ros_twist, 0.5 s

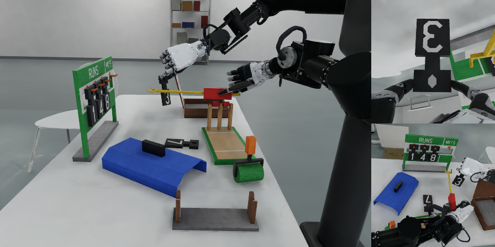R 602 -132 176, 70 -11 -71, 30 94 15, 47, tips 0 95 197, -1 170 206, -11 117 143, -31 122 144, -48 130 145. L 405 -38 152, 84 11 -53, -9 -94 -32, 21, tips 26 106 197, 28 159 206, 31 119 145, 49 121 142, 66 128 140. Camera 427 808 370, 10 -93 -36, -99 -11 1

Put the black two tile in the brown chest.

right_twist: {linear: {x: -0.102, y: -0.056, z: 0.003}, angular: {x: 0.25, y: 0.30, z: -0.33}}
right_gripper: {position: 0.037}
right_thumb: {thumb_x: 0.000, thumb_y: 0.000, thumb_z: 0.000}
right_index: {index_x: 0.000, index_y: 0.000, index_z: 0.000}
right_middle: {middle_x: 0.000, middle_y: 0.000, middle_z: 0.000}
right_ring: {ring_x: 0.000, ring_y: 0.000, ring_z: 0.000}
right_little: {little_x: 0.000, little_y: 0.000, little_z: 0.000}
left_twist: {linear: {x: 0.097, y: 0.029, z: 0.002}, angular: {x: -0.05, y: -0.07, z: 0.14}}
left_gripper: {position: 0.000}
left_thumb: {thumb_x: 0.000, thumb_y: 0.000, thumb_z: 0.000}
left_index: {index_x: 0.000, index_y: 0.000, index_z: 0.000}
left_middle: {middle_x: 0.000, middle_y: 0.000, middle_z: 0.000}
left_ring: {ring_x: 0.000, ring_y: 0.000, ring_z: 0.000}
left_little: {little_x: 0.000, little_y: 0.000, little_z: 0.000}
